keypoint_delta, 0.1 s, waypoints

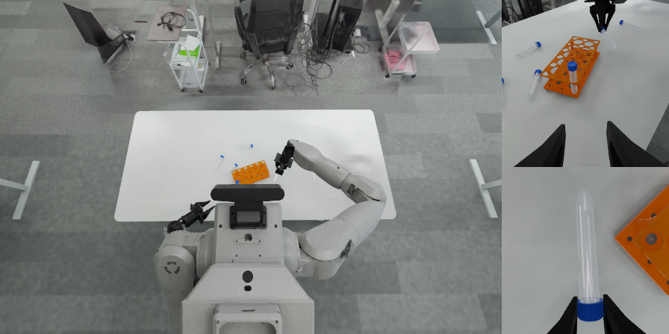R 172 1251 440, -20 95 -25, -91 -8 41, 21. L -207 1132 199, 71 37 60, 65 0 -76, 34. Camera 1321, 0 94 34, 100 0 0

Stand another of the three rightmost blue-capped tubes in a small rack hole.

R468461457501511565516508547 L500500500502501496497501504
